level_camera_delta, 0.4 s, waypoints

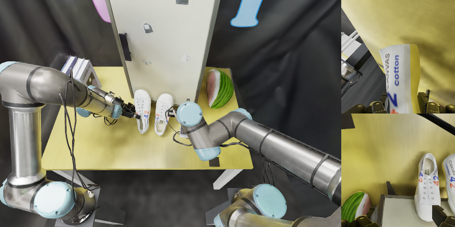R 68 738 461, 2 85 52, -100 -3 9, 88. L -173 938 584, 89 35 -28, 6 54 84, 51. Camera 1053, 1 84 54, 100 -1 0

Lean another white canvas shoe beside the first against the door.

R500500500501501499501 L502504502500500500460
